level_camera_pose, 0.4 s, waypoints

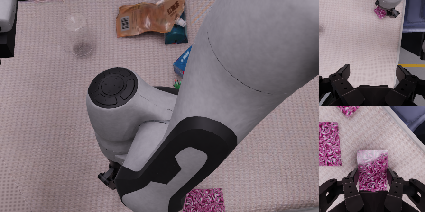R -60 784 280, 1 100 -1, -66 0 -75, 53. L -247 493 303, -1 100 2, 11 2 -99, 85. Camera 815, 0 87 48, 100 0 0
R485696320501600499434500425053 L438623326499600502511502401085

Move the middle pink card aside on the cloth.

R483700319500600499434499424020
